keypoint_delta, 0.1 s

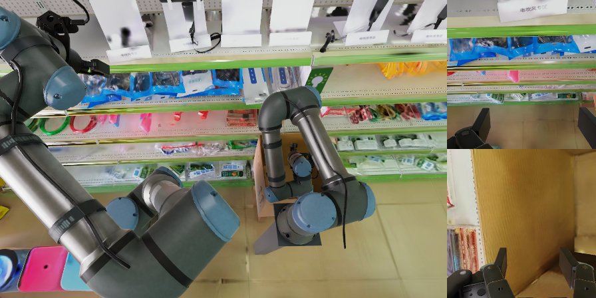R 359 1184 591, 11 76 64, -3 64 -77, 56. L -407 509 521, -3 86 51, 100 2 2, 88. Camera 953, -2 89 46, 100 2 0

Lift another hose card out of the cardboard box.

R506509500496504499496506489 L500500500505500500496500500
